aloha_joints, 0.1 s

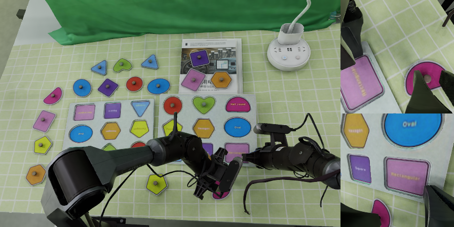R joints 24 87 -27 55 19 -29, 227 -137 24, 25 40 -88, 10 -92 -39, 1. L joints -53 107 -59 -36 41 93, 147 -45 37, -22 -43 -88, -88 48 -2, 31. Camera 1 -5 837, 41 13 -90, 6 -99 -12
[-0.923, 1.872, -1.026, -0.631, 0.709, 1.626, 0.31, 0.416, 1.511, -0.477, 0.952, 0.330, -0.509, 0.01]

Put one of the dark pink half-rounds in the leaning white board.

[-0.925, 1.876, -1.015, -0.639, 0.701, 1.634, 0.32, 0.415, 1.514, -0.475, 0.933, 0.330, -0.495, 0.02]
